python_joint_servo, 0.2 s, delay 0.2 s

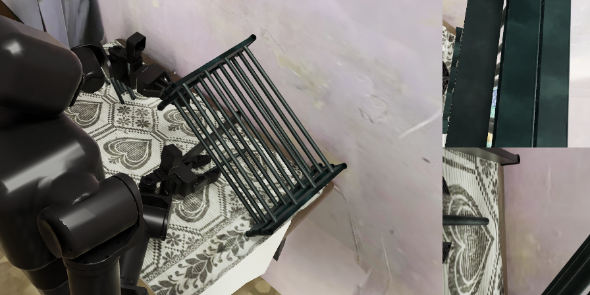R joints 9 -5 38 -103 -6 11 -42, 454 -38 27, 96 -7 -26, -8 -100 0, 43. L joints -13 33 -10 -110 28 24 -61, 452 64 214, 20 -97 -14, -98 -20 0, 0. Camera -134 -645 1034, 48 47 -74, 70 -71 0
right.servo_j([0.149, -0.081, 0.656, -1.790, -0.109, 0.191, -0.729])
right.gripper.move(0.043)
left.servo_j([-0.226, 0.582, -0.179, -1.928, 0.486, 0.414, -1.056])
left.gripper.move(0.000)

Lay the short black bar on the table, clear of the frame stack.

right.servo_j([0.082, -0.112, 0.724, -1.716, -0.180, 0.132, -0.831])
right.gripper.move(0.042)
